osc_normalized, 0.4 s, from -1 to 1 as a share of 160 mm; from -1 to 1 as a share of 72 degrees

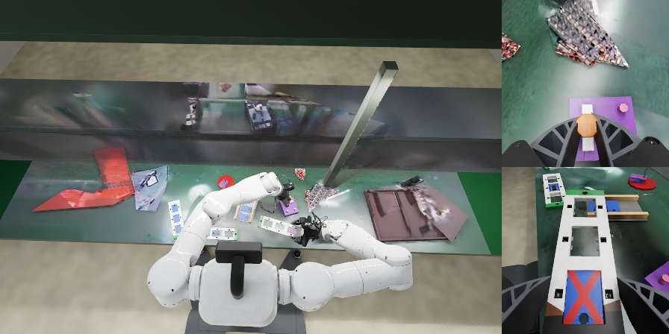R 301 -228 93, 20 76 -61, 97 -25 0, 62. L 481 -219 88, 13 -50 -86, -95 -30 3, 18. Camera -96 -41 1377, 51 2 -86, 3 -100 -1

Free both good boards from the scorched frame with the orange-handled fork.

[0.211, 0.563, 0.078, -0.008, 0.014, -0.267, -0.06, -0.006, 0.001, 0.062, 0.002, 0.002, -0.001, 0.27]
